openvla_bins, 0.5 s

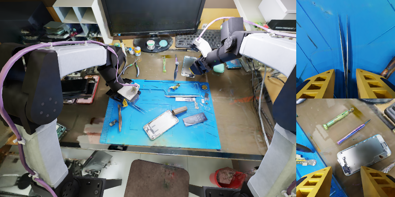R 205 -148 622, -46 6 89, 63 -67 38, 42. L -85 11 608, 36 66 65, -60 70 -38, 29. Camera 546, -3 -48 -87

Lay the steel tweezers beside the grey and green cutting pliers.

115 171 100 129 117 79 114 127 129 127 125 127 128 77
